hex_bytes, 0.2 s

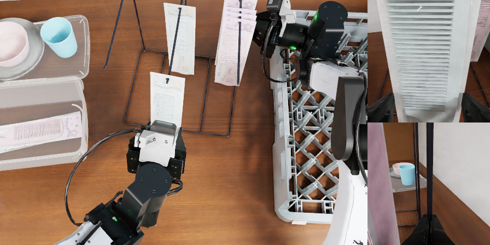R 123 719 518, -95 0 30, 30 -3 95, 4. L -36 729 267, 18 31 93, 98 0 -19, 60. Camera 892, 0 93 37, 100 0 0

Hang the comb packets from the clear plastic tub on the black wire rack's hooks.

800800800800800800FFF7E87FF856800800800CCC
